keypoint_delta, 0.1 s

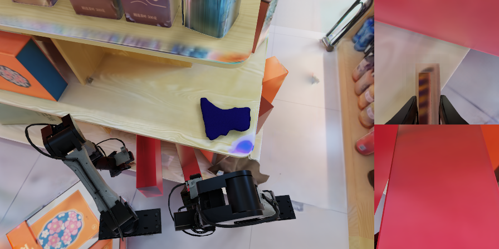R 9 922 213, -17 62 77, 96 -5 26, 68. L -305 1052 342, 51 83 20, 40 -2 -92, 21. Camera 1103, -2 88 47, 100 2 0

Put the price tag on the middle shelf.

R498497495531498507457506487 L498500502494500517507499487
